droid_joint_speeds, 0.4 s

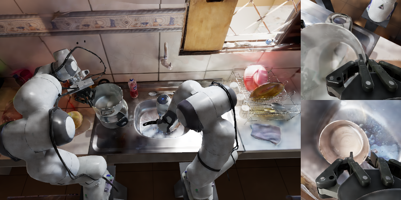R joints 30 15 -8 -152 -24 169 8, 384 -140 3, 9 -10 -99, -60 79 -13, 49. L joints 5 -5 4 -125 -10 93 -17, 386 322 267, -42 -26 -87, -48 88 -3, 8. Camera -148 -33 1152, 53 -1 -85, -4 -100 -2

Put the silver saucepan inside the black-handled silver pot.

[0.17, 0.05, -0.05, 0.03, -0.04, -0.01, 0.09, 0.44, 0.00, -0.01, 0.00, -0.01, 0.00, 0.00, 0.00, 1.00]
